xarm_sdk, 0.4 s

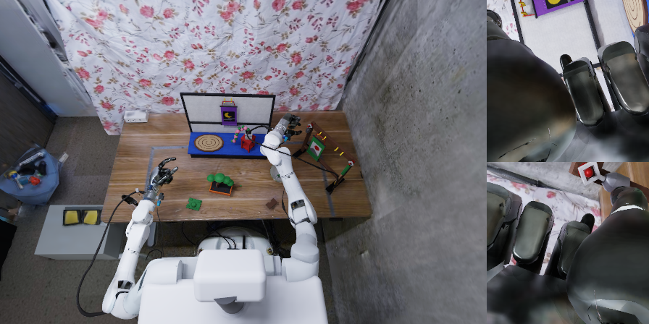R 724 -345 277, 10 -86 -50, -99 -4 -14, 29, tips 1 -152 239, 2 -189 239, 9 -149 145, 31 -152 139, 49 -153 126. L 520 284 253, 42 -88 23, 84 27 -47, 72, tips -41 131 229, -42 217 227, -17 159 128, 3 162 122, 21 171 111. Camera -80 -21 1379, 48 -2 -88, -2 -100 1
right.set_servo_cartesian([724.5, -344.8, 276.6, -164.2, -58.6, -101.4])
right.set_gripper_position(260)
right.move_thumb(0.7, -151.6, 238.8)
right.move_index(2.3, -188.8, 239.4)
right.move_middle(9.1, -149.4, 144.7)
right.move_ring(30.7, -152.4, 138.6)
right.move_little(49.4, -153.1, 126.4)
left.set_servo_cartesian([519.6, 283.6, 252.5, -63.7, 58.4, -131.7])
left.set_gripper_position(646)
left.move_thumb(-41.2, 131.0, 229.3)
left.move_index(-41.7, 217.3, 226.6)
left.move_middle(-17.0, 158.5, 127.7)
left.move_ring(3.2, 162.0, 122.0)
left.move_little(20.5, 171.0, 110.8)

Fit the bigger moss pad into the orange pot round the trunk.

right.set_servo_cartesian([720.1, -336.6, 280.2, -162.5, -57.8, -101.6])
right.set_gripper_position(414)
right.move_thumb(-0.7, -147.6, 240.0)
right.move_index(0.9, -194.0, 240.7)
left.set_servo_cartesian([519.5, 283.4, 252.4, -63.7, 58.4, -131.7])
left.set_gripper_position(670)
left.move_thumb(-40.9, 131.9, 229.3)
left.move_index(-41.6, 217.2, 226.6)
